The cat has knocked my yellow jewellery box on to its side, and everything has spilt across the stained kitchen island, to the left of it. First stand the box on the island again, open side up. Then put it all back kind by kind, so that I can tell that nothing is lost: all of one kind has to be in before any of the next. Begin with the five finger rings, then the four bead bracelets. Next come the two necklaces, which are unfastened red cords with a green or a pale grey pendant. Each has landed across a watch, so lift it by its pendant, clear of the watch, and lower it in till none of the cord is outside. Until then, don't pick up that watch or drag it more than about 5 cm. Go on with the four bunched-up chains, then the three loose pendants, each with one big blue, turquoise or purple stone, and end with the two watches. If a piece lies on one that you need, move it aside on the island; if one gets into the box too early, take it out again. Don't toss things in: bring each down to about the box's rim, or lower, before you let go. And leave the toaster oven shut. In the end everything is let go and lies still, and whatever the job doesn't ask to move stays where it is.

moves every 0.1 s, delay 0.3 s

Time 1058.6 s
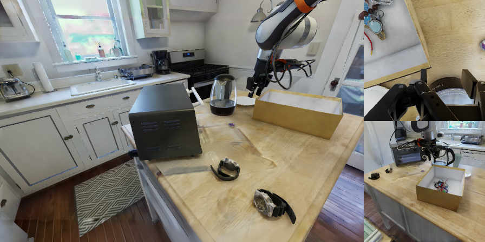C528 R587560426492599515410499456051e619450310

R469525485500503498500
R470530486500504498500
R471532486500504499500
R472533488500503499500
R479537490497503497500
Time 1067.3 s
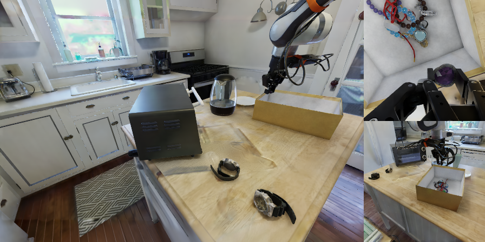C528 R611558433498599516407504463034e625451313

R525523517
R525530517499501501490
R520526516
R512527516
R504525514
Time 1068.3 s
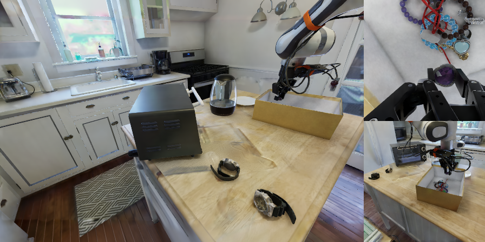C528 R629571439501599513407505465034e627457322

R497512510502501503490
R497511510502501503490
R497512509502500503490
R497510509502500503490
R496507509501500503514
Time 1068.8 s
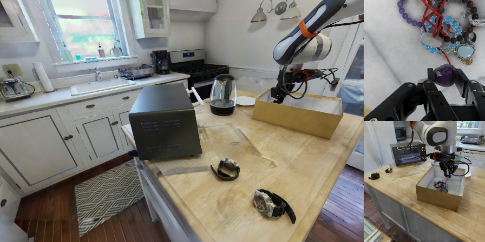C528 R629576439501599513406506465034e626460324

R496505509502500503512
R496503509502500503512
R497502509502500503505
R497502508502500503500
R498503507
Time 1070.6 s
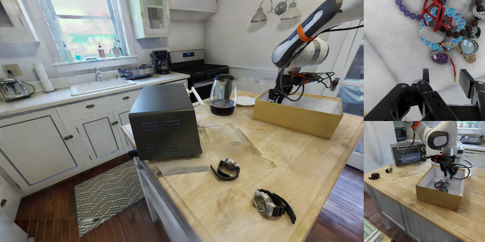C528 R628579442499599515406504465046e627461326

R477451444
R477470436498502499500
R479487434496503499500
R488496447497503499500
R489498450498503498492
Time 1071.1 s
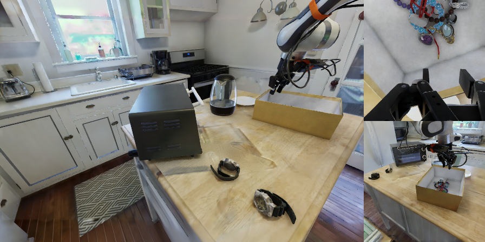C528 R621561438496597522407504465046e628452316

R488498451499503498492
R484498448499503498495
R488497456
R487497455
R486497454500502500500
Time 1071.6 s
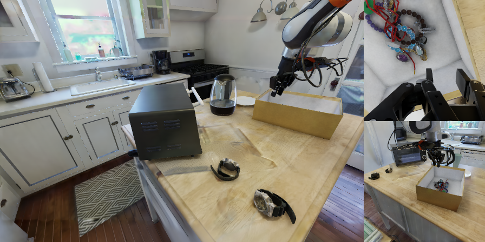C528 R613559423495598519406502465037e629445305

R483498449
R487498457
R485498455
R484498454500502500500
R480499449
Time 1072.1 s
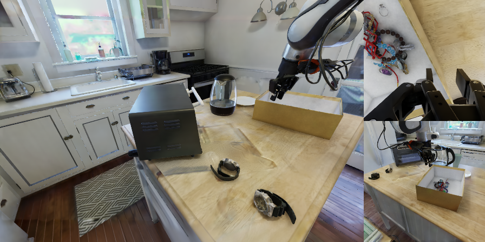C528 R605559410495598518406501466037e631441296

R485499458
R484499456500502500500
R484499455
R481500451500503500500
R485500459
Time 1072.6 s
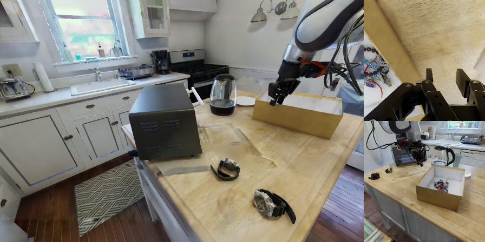C528 R598560397494598517406500466037e634438288

R484500457
R484500456500502500500
R481500451
R486499460
R486499459501502501500
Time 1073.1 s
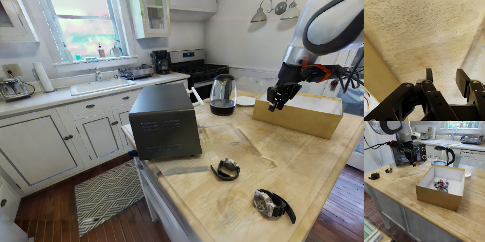C528 R590560384493599515406498467037e636436282

R485500457
R483501452500502501500
R486500460
R486500459
R485500458500502501500
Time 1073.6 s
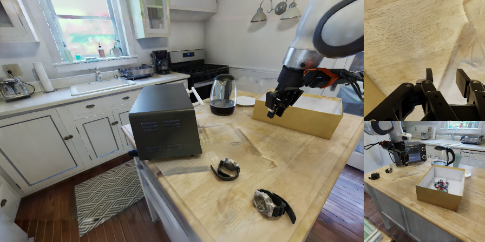C528 R582561370491599514405496468037e639435275

R482501453
R486501461
R485501459500503501500
R484501458499503502500
R481501453499503502500
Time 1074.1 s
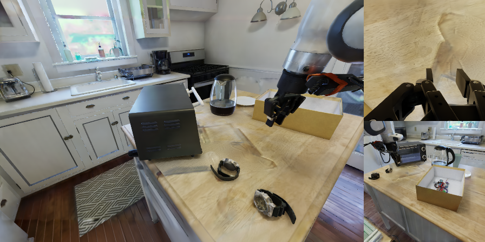C528 R575562358490599513406495467037e641435271

R485501460499503502500
R485501459499503502500
R484501458498503502500
R481502453498503502500
R486501461499503502500
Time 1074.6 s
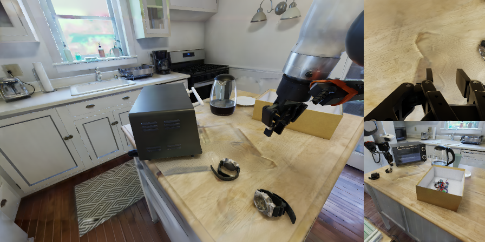C528 R567562346489599512406494468037e643435267

R486501460499503501500
R485502458498503502500
R482502454498503502500
R487502462498503501500
R487504462499503501500
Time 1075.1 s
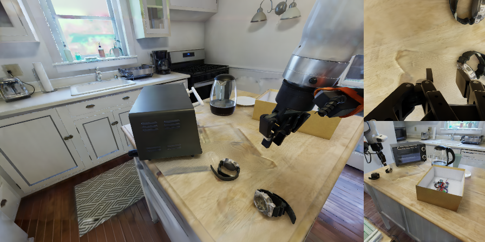C528 R560563333488599510405492468037e643435264

R486507460498503501500
R483509456498503501500
R488508464498502501500
R491521471498502500500
R494533478498503498500
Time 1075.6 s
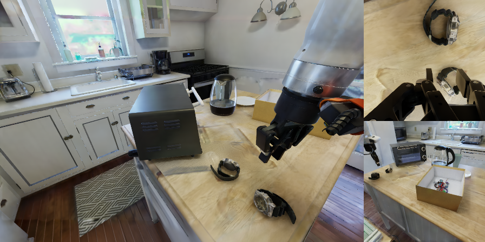C528 R552564320486599508406489469037e643435262

R495543480498503497500
R497537483498503497500
R499533488497502495500
R501529493497502494500
R500525497498502494500
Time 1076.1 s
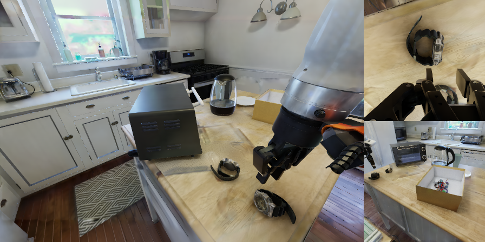C528 R548573310487599506405489470037e637435265

R499523499498502494500
R500518500499502495500
R500516501499501495500
R501514501500501495500
R502513501500501495500
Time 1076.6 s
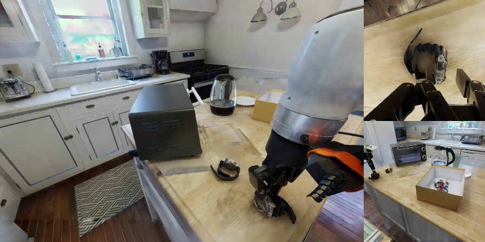C528 R548581308492600502405493470037e629436271

R503513501500502495500
R503513501500502495500
R503510501500502495500
R503509501500501496500
R503507501500501496500
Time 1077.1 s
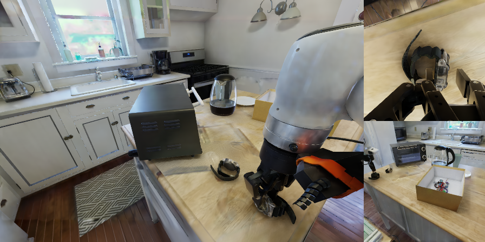C528 R547585308495600500405495470037e624437274

R504506501500501496500
R505505501500501496500
R505504500500501496500
R506503500501501497500
R506502500501501497500
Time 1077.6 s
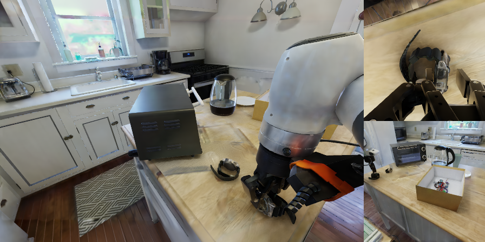C528 R547587308497600499404497471037e621438277

R506501500501501497500
R506501500501501497500
R506501500501501497500
R504501500
R502500500
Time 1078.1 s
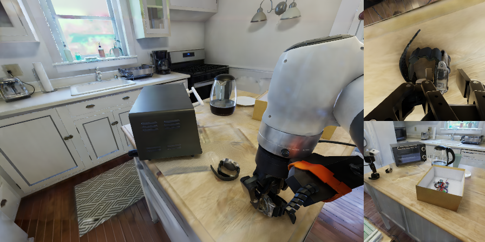C528 R547588309498600500404498471037e621438277

hold
hold
hold
hold
R500500500500500500463
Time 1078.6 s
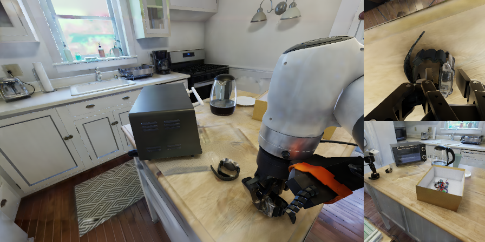C528 R548588309500600500404500471037e621438277

R500500500500500500463
R500500500500500500467
R500500500500500500477
R502501500499500500486
R501501500500500500487
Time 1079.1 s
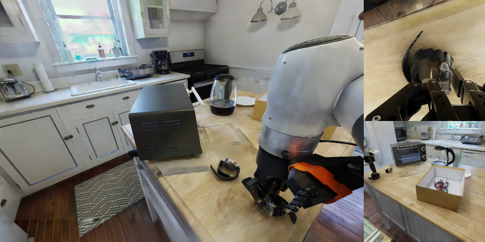C528 R548588309500600500404500471015e621438277

R501501500500500500487
R501501500500500500487
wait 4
R501482500502500505490
R501462501504500511490
R504444505506500513490
R509431507507499514490
R518428512506499511490
R527430515504499507490
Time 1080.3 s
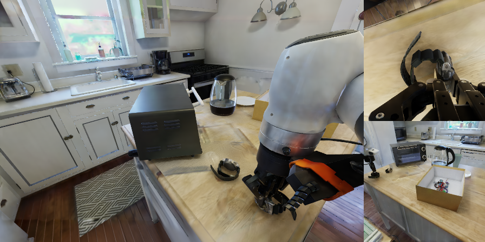C528 R547585309497600501404497472013e624437275

R531433519503499504490
R531436520502498503490
R522454513501498503490
R513471505501498503490
R505486499500497503490
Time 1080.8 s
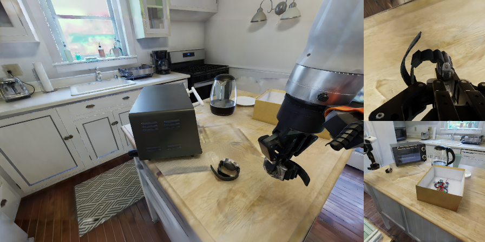C528 R553563316489599508404492473013e644435260

R502494497500497502490
R501497497499497502490
R500496497499497502490
R500495498
R499496497
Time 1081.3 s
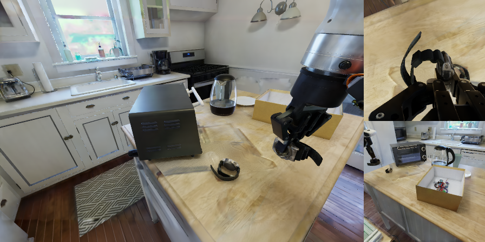C528 R558555319488599509404491473013e653437254

R499497496
R498498495
R498500496
R499500498
hold
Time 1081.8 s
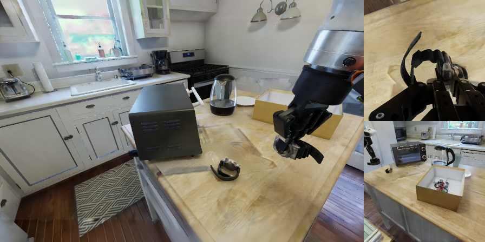C528 R558553319486599509405489471013e654437253

hold
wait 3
R510501511501500499490
R520501522502499499490
R530500532502498498490
R529500531503498498490
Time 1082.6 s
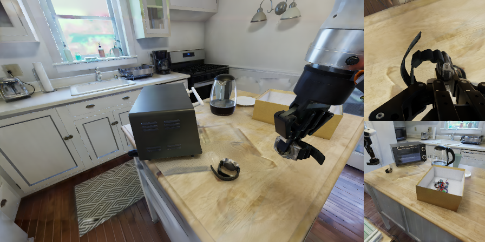C528 R558553319486599508405489471013e655437253

R532499534504497497490
R534499535505496496490
R538499539505496496490
R533499533505497497490
R534499533504497496490
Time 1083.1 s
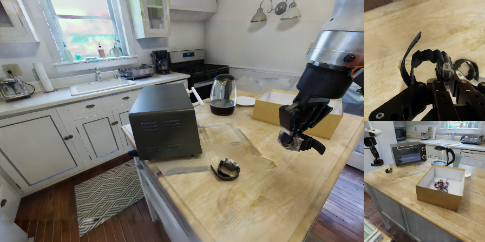C528 R565554327486599508406489469013e656437253

R534499534504496496490
R537499538505496496490
R532499533504497496490
R532498535504497496490
R532498537504496496490
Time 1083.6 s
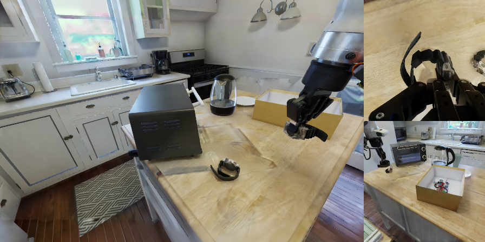C528 R576554338488599509407492465013e656437253

R535498542504496495490
R530499538504497495490
R530500540504497495490
R531501541503496495490
R535501545503496495490
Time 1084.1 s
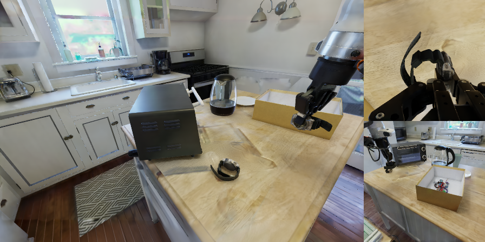C528 R588553348489599511408494462013e657437254

R530501541503497495490
R531501542503497494490
R532501543504496494490
R535501546504496494490
R530502541503497495490
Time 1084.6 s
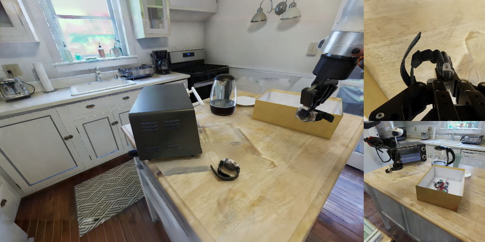C528 R598553358490599512409496459013e655437257

R531502543503496495490
R532502545503496495490
R536502548504496494490
R531502542504497494490
R532502543503496494490
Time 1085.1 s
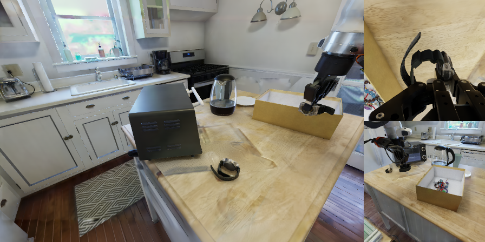C528 R608553369492599512410498456013e653436262

R533502544503496494490
R537502548503496494490
R532503542503497495490
R532503542502497495490
R531503544502496496490
